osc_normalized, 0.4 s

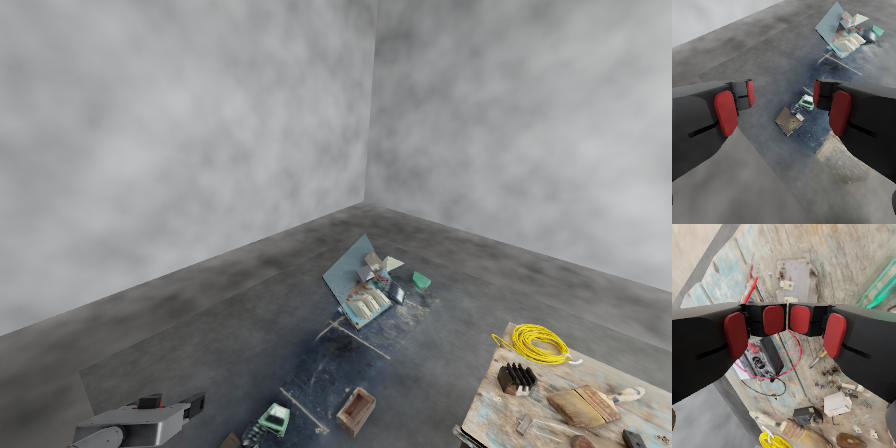R 329 -979 40, 13 -36 -92, -33 86 -38, 2. L 702 437 -8, 74 4 -67, 2 -100 -3, 106. Base. Camera 121 1 824, 92 -2 -40, 0 -100 3

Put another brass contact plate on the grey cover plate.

[0.007, -0.019, -0.009, -0.006, -0.003, -0.004, 0.99, 0.000, 0.000, 0.000, 0.000, 0.000, 0.000, -1.00, 0.000, 0.000, 0.000]
